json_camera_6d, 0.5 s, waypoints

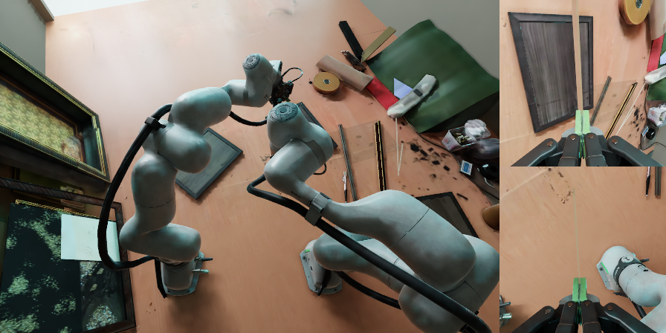R 133 36 890, 15 48 86, 97 8 -22, 3. L 173 -311 1172, 49 16 86, 73 -61 -30, 3. Camera 1168, 2 -48 -88
{"right": {"position": [0.133, 0.036, 0.890], "rotation": [0.172, -0.871, 0.459, 0.973, 0.078, -0.217], "gripper": 0.003}, "left": {"position": [0.173, -0.311, 1.172], "rotation": [-0.474, -0.776, 0.416, 0.733, -0.610, -0.302], "gripper": 0.003}}

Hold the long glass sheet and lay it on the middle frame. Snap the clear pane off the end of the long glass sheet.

{"right": {"position": [0.144, 0.035, 0.891], "rotation": [-0.042, -0.884, 0.466, 0.985, -0.114, -0.126], "gripper": 0.000}, "left": {"position": [0.127, -0.257, 1.206], "rotation": [-0.472, -0.778, 0.415, 0.648, -0.625, -0.435], "gripper": 0.000}}
